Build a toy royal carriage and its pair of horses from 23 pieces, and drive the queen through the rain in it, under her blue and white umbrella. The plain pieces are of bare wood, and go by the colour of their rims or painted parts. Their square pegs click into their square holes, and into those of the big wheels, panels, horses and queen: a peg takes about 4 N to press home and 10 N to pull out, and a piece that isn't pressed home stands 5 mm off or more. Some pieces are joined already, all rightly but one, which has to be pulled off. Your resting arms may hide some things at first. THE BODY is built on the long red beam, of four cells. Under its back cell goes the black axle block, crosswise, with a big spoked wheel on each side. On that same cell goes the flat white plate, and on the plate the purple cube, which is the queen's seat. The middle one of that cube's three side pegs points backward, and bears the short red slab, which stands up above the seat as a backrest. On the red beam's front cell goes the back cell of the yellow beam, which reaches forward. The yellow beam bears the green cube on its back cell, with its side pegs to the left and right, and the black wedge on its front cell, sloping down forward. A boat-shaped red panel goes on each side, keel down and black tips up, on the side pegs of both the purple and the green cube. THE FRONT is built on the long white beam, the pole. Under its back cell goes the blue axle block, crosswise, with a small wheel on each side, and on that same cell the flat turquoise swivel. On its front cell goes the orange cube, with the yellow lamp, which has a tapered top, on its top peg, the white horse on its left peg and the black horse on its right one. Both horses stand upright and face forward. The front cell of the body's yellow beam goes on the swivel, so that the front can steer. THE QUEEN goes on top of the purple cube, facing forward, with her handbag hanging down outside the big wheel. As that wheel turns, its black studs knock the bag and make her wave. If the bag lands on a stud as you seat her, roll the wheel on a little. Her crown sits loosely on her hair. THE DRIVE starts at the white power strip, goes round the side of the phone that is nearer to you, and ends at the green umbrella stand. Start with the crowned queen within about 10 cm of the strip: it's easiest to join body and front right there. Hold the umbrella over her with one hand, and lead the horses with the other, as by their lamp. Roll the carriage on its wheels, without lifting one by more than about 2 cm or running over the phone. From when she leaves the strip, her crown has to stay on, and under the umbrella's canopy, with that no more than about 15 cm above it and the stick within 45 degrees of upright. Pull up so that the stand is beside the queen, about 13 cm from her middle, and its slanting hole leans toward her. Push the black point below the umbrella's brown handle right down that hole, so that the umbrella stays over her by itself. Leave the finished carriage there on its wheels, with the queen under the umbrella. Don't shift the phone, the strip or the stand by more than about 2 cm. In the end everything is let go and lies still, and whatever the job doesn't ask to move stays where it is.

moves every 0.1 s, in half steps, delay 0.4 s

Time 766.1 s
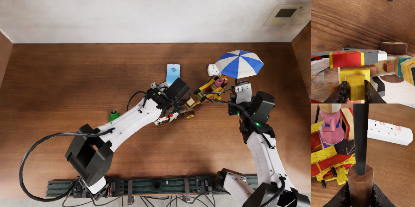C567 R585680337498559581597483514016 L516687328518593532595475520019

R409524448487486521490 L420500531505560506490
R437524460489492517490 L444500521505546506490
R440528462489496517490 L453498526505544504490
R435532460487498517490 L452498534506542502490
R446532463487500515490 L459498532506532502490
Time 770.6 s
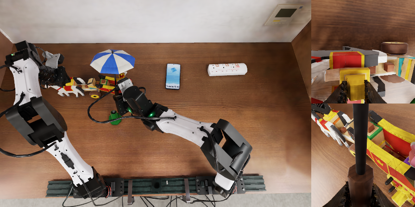C567 R460678336432549554572531562016 L403687359522593529597476504019

R491518503502492494490 L472500496
R493518502500492492490 L473500494
R491516503500494492490 L471500492
R488514505502494494490 L469500491501496502490
R487516502502494494490 L467500490
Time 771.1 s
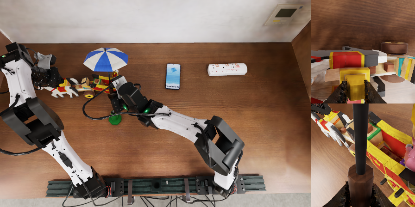C567 R456678337430549551569531565016 L398687358521593530597476508019

R490520499500492494490 L475500493
R492518498500492494490 L480500496
R497518497500494494490 L486500498
R497518497502494494490 L486500498
R497518495500494494490 L487500496
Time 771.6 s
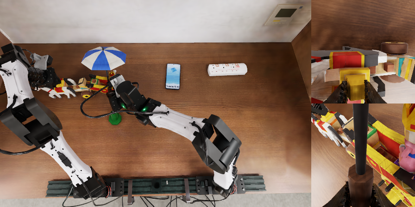C567 R454678338430550551569531565016 L394687357520593530597476509019

R499520496500494494490 L487500496
R497518495500494494490 L487500496
R497518495502494494490 L487500496
R497518495502494494490 L487500496
R499520496500494494490 L488500497
R499518498500494494490 L490500497
R499518498500494494490 L494500500
R499518498502494494490
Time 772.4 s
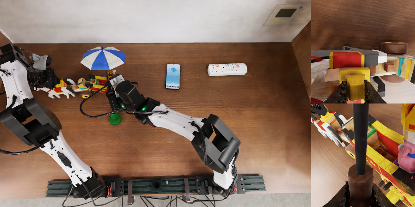C567 R454678338430550551569531566016 L394687357520593530597476509019

R499518498502494494490
R499518498500494494490
R499520498500494494490
R499518498502494494490
R499518498502494494490
R499520498500494494490
R499518498500494494490
R499528496500496494490
R498538491500498492490
R500548487500498492490
R501556484500496492490
R510568482497498491490
R514580481495498488490
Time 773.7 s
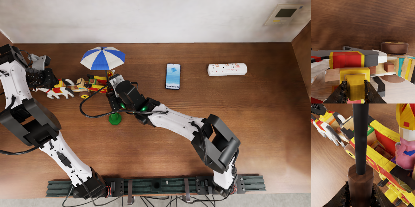C567 R453678338430550551569531566016 L393687357520593531597476509019

R514584479496500486490
R514580479495500488490
R515570484495500488490
R517566486495500488490
R517568486493500488490
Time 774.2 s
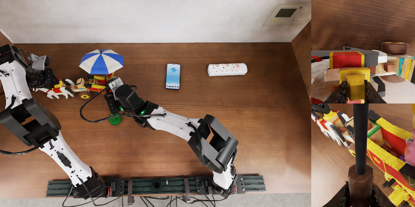C567 R452680336428547551567531567016 L393687357520593531597476509019

R516572482493498488490
R516574482492498485490
R514580479492498485490
R515584477492498485490
R516586475490498485490
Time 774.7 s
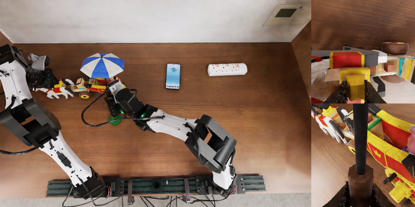C567 R451683335428546552567530567016 L392687357519593531597477509019

R518584476489498482490
R518586476489496482490
R518584476489496482490
R518584476489496482490
R518586476489496482490
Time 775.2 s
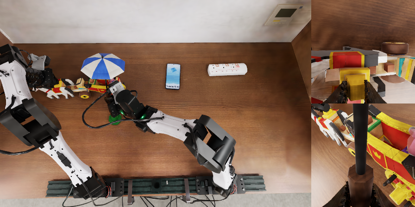C567 R451683335427544553568530567016 L392687357519593531597477510019

R518584476489496482490
R518586476489496482490
R518586476489496482490
R518584476487496481490
R518586476487496481490
R518584476487496481490
R518584476487496481490
R519582478489496482490
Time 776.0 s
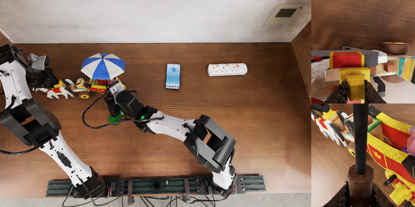C567 R451683335427543554568530567016 L392687357519593531597477510019

R520576481491496483490
R522574483491496483490
R521570485491496483490
R520564487492496485490
R519562487492496485490
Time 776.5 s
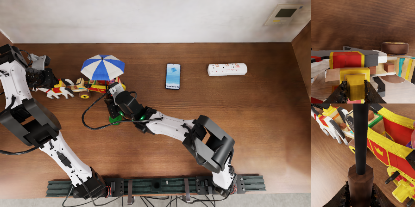C567 R451684334428545553568531567016 L392687357519593531597477510019

R519560487494498486490
R520560487494498486490
R520560487494498486490
R520558489494498486490
R518558489494498486490
R518558489494498486490
R518556489494498486490
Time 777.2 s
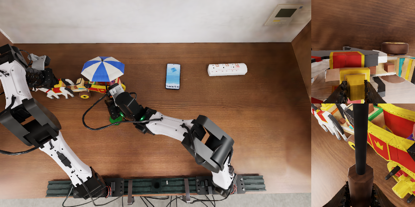C567 R451686333428546552568531567016 L392687357519593531597477510019

R520556489494498486490
R520556489494498486490
R518556489494498486490
R518556489494498486490
R520556489494498486490
R520556489494498486490
R520556489494498486490
R500500500500500500490
hold
hold
hold
hold
hold
R500500500
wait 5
R500502500
R501506498
R499510496
R500514494
R500516494
R504524493
R506530493
R507536492
R507538492
R507538490
R509536490
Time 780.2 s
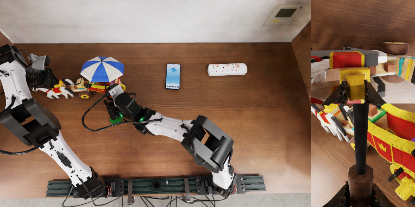C567 R450685333427544552567531568016 L392687357519593531597477509019

R509536490
R509536492
R507536492
R507536490
R507536490
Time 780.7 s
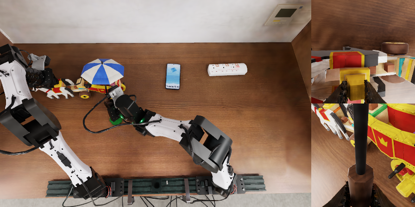C567 R450688332427544552567531568016 L392687357519593531597477509019

R509536490
R509536490
R509532492
R508528494
R508526494
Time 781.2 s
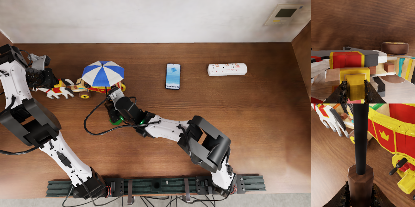C567 R450690331427544552567531568016 L392687357519593531597477509019

R507524496
R507524496
R508524494
R508524494
R507524496
R507524496
R508524494
R508524494
R508524494
R507524496
R506524493
R502520494498500499490
R500516494
R500518492500500500490
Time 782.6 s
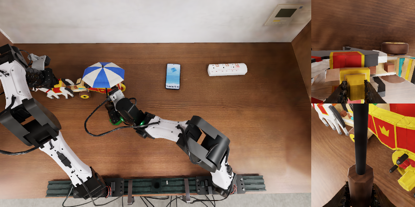C567 R450691331427545552567531568016 L392687357519593531597477509019

R502516492
R504518495
R505516497
R505518497
R505516497
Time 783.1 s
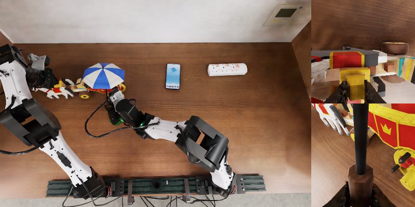C567 R450692330426543552566531568016 L392687357519593531597477509019

R505516497
R505516497
R505516497
R505516497
R505516497
R505516497
R505516497
R505516497
R503516497
R503516497
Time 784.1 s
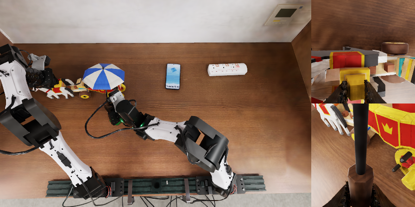C567 R450692330426543552566531568016 L392687357519593531597477509019

R501486502501494502490
R500458508506488508490
R503438511509486513490
R504418514512484516490
R511402518514488517490
R513384519518488518490
R516390517517492513490
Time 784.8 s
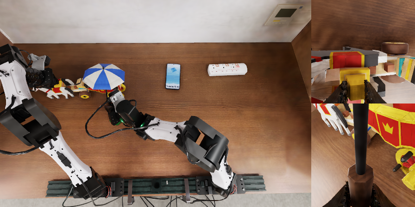C567 R449692330425542551565532569016 L392687357519593531597477509019

R518408516514494508490
R517430513512496503490
R517442513510496501490
R520446516508498500490
R522444519510500501490
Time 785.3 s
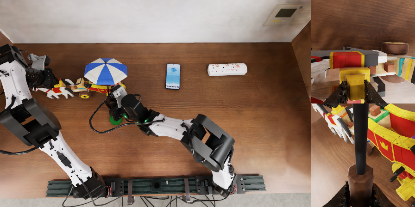C567 R452686332422538549561533572016 L392687357519593531597477509019

R520442523512504503490
R520444523512504503490
R518444522512504503490
R518442522512504503490
R517442522512504503490
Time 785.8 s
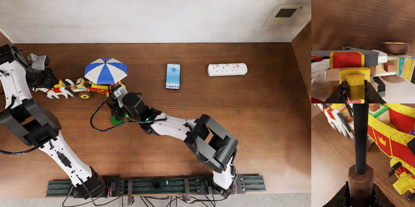C567 R453686332422542547561532573016 L392687357519593531597477509019

R516442523513504504490
R514440523513504506490
R514440523513504506490
R514440523513504506490
R514440523513504506490
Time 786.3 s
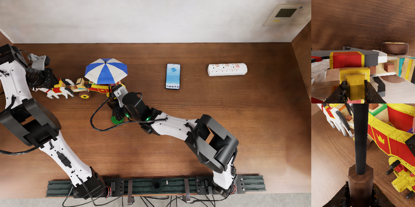C567 R454686332423543546561532572016 L392687357519593531597477509019

R514440523513504506490
R513446520511504505490
R506462514509502505490
R499480504
R493490496
R492490493
R492490493
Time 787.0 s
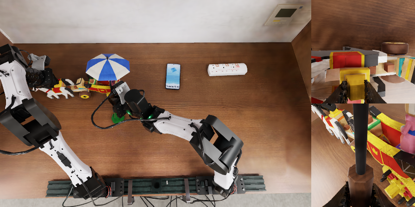C567 R456681335423540550563530572016 L392687357519593531597477509019

R492490493
R492490493
R492490493
R492490493
R491492495
R493492496
R496492499
R496494499
R496494499
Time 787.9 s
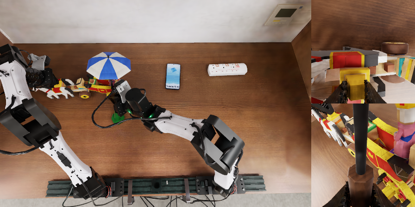C567 R457680335424539551563528572016 L392687357519593531597477509019

R496494499
R496494499
R496494499
R496494499
R496494499
R496494499
R496494499
R496494499
R501496502498498501490
R507500506
R508500509496496501490
R512506510494496500490
R516510511492496498490
R513510506492496498490
R510510503492496498490
R506506502
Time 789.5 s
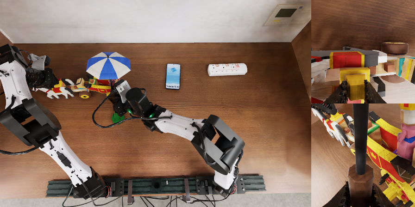C567 R457680335422539549561530573016 L392687357519593531597477509019

R505504504
R503502503
R505502506
R505500506
R503500505
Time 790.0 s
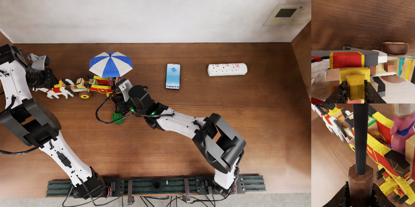C567 R458682336421542546560532574016 L392687357519593531597477509019

R503500505
R503500503
R503500503
R503500505
R503500505
R503500505
R503500505
R503500505
R501498504
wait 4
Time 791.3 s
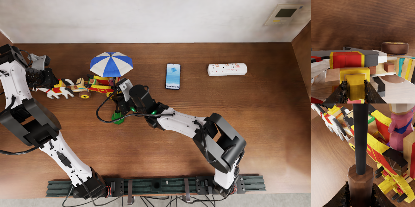C567 R459682336422542545560532573016 L392687357519593531597477509019

R499512498498500499490
R497522497497498497490
R497526495495498496490
R495532494495498496490
R495538494493498496490
R495542494493496496490
R493548494491496495490
R493554494492494493490
R493560494492494493490
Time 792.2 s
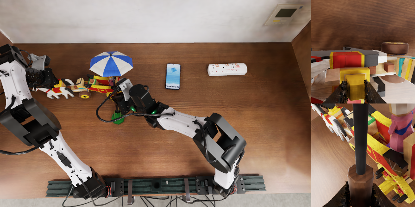C567 R459682336421542545560533573016 L392687357519593531597477509019

R495558494494496492490
R497550497493498494490
R499544498495498494490
R499544498495498494490
R499544498495498494490
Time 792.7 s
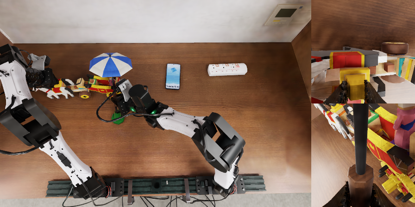C567 R458683335420543542558534574016 L392687357519593531597477509019

R499544498495498494490
R499544498495498494490
R499540498495498494490
R499534496495498494490
R499532496495498494490
R499532496495498494490
R499532496495498494490
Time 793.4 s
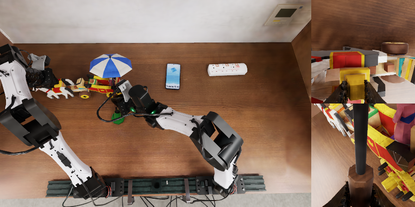C567 R458685335420544542558535574016 L392687357519593531597477509019

R499532496495498494490
R499532496495498494490
R499528496
R497518495
R499506498
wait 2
R495506496
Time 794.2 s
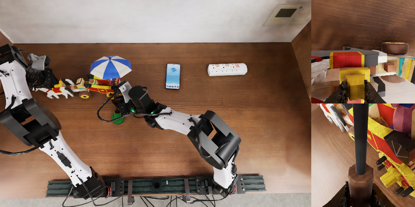C567 R458689335421546540558535574016 L392687357519593531597477509019

R490512491502496499490
R492516493
R490518491503496497490
R488512490505494497490
R486506490506494500490
R483504489508492500490
R481506486508492500490
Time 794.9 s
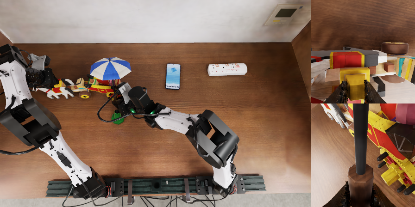C567 R457691334421547539557536574016 L392687357519593531597477509019

R480502484510490501490
R480498484510490501490
R482498484508490500490
R482500484506492502490
R482502482504492501490
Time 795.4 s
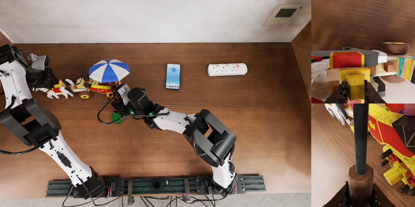C567 R456692334420546537555535576016 L392687357519593531597477509019

R484506483504492501490
R486506483502492499490
R486506483502494499490
R488506484502494499490
R488506484502494499490
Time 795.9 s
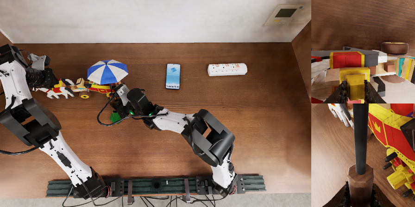C567 R455692333419545537554533578016 L392687357519593531597477509019

R488506484502494499490
R488506484
R488506484
R488506484
R490506485
R493506488
R498508491
R500508494
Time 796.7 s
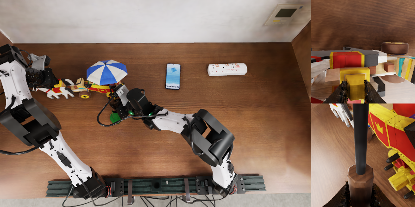C567 R454692333418544537552532579016 L392687357519593531597477509019

R499508496
R499508496
R500506494
R500508494
R500508494
R500508494
R500508494
R502508494
R502508494
R501508496
R501508496
R501508496496500499540 L500500500500500500514
R501508496496500499540 L500500500500500500514
R502506499498500499535 L500500500500500500512
R508498507498502499509
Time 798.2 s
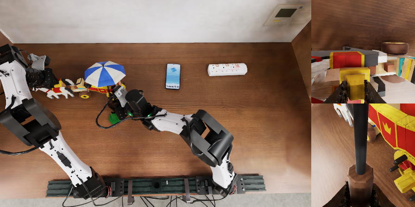C567 R453692332417544536551531580016 L392687357519593531597477509019

R510496509 L504500501
R511496512 L504500501
R511496512 L504498501
R511496514 L504498501
R511496514 L504498501
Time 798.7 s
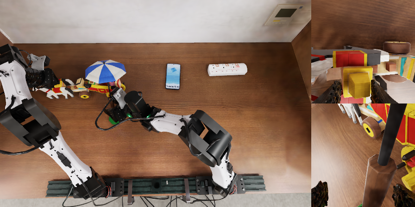C567 R452693330417545533549532581062 L392687356518594530597478510032

R511496514 L504498501
R511496514 L504498501
R511496514 L504498501
R511496514 L504498501
R511496514500506500500 L504498501
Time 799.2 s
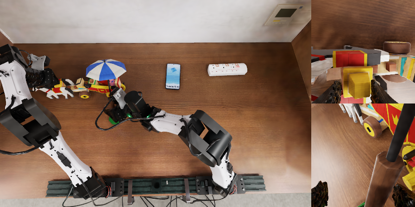C567 R452694329417545533549532581062 L392687356518594530597478510032

R511494514 L504498501
R509494511 L504498501
R507494511 L504498501
R507494511 L503498503
R509494511
R509494511 L501496502
R507494511 L499496502
R507494511
R507494511 L499496502
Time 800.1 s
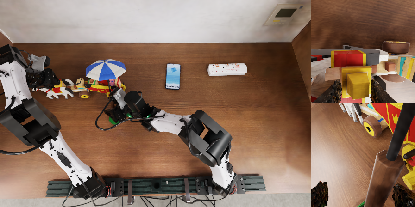C567 R452694330417545533549532581062 L392687356519593530597477510032

R509494511 L499496502
R507494511
R506494508 L499496502
R506494508
R506494508
R506494508
R506494508
R507494506
R505494506
R505496504
R503496503
R503494503
R503494503
R503494503
R503494503
R503494503
R503494503
R502494501
R502496501
R501496498
R501496498
R519484491496496493500 L500478500505500504500
R539476482490492485500 L500458500508500507500
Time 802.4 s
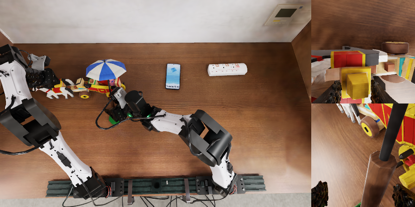C567 R453694330417545534550532580062 L392687357519593531597477510032

R556452479498494493500 L501448498510500507500
R561432476508494507500 L501438496512500510500
R562450466508492509500 L501430496514500510500
R566478459507492506500 L502428494514500510500
R571492456507494506500 L502432492514500510500
R562494460507494506500 L503440490510500507500
R553494463507494506500 L506434481510498507500
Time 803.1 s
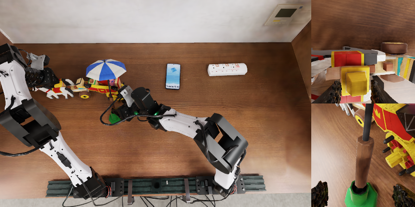C567 R463689328421551533554533578062 L392685357518593532597478509032

R549496462507492506500 L508428473510498507500
R542500464505492504500 L512418460512498508500
R532500470504492501500 L516422453510498507500
R519500477504492501500 L517438457507498504500
R510500482504492501500 L518454461
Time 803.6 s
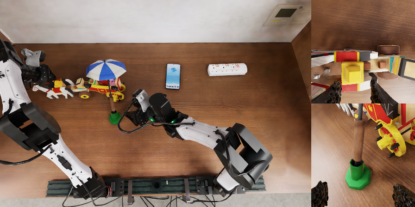C567 R477686323419547536553533578062 L392676356514592538598481508032

R503502484504492501500 L518468461502500501500
R500502485504492501500 L517472465
R500502485504492501500 L516470467504500501500
R502502486502492499500 L514472473
R502502486502492499500 L514474475
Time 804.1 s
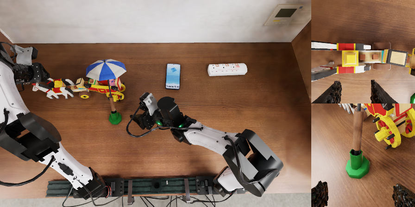C567 R482686320419545536553533578062 L393664351510590543598484509032

R501502488502492499500 L513476477503500503500
R500502487502492501500 L515474477
R500502487502494501500 L513472477
R500502487502494501500 L512474481
R500502487502494501500 L510482480
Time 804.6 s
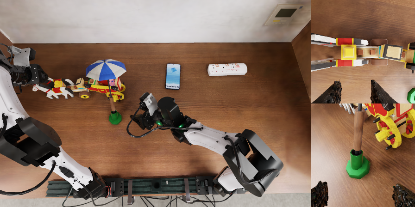C567 R482686320418545536553533579062 L394661348510589545598484509032

R500502487502494501500 L509484484
R500502487502494501500 L509484484
R500502487502494501500 L509484484
R500502487502494499500 L509484484
R498500491 L509484484
